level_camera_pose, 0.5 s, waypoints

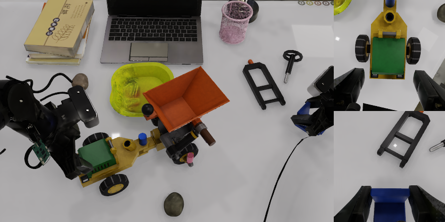R 328 668 453, -45 77 45, 70 -1 72, 46. L -173 597 312, 29 95 12, 44 -2 -90, 63. Camera 726, 0 83 56, 100 0 0
R582667363455577545570499572046 L457649328529595512544498410063

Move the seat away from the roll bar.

R582669363455577544569499572000 L457649328529595512544499410063
